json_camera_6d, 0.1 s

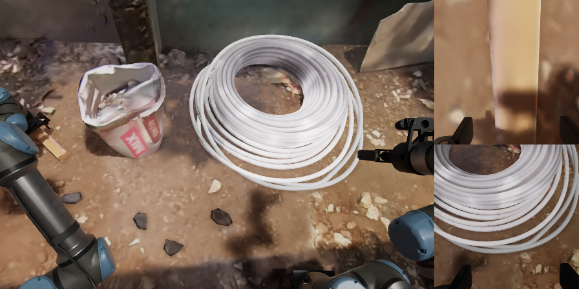R 458 31 753, -5 -1 100, 100 4 5, 88. L -870 -50 1269, -6 47 88, -62 68 -40, 88. Camera 1223, 7 -46 -89
{"right": {"position": [0.458, 0.031, 0.753], "rotation": [0.043, -0.999, -0.004, 0.998, 0.043, 0.052], "gripper": 0.088}, "left": {"position": [-0.870, -0.050, 1.269], "rotation": [0.785, 0.566, -0.253, -0.617, 0.676, -0.402], "gripper": 0.088}}

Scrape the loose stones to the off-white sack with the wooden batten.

{"right": {"position": [0.458, 0.031, 0.753], "rotation": [0.043, -0.999, -0.004, 0.998, 0.043, 0.052], "gripper": 0.088}, "left": {"position": [-0.877, -0.054, 1.272], "rotation": [0.786, 0.563, -0.256, -0.616, 0.677, -0.403], "gripper": 0.088}}
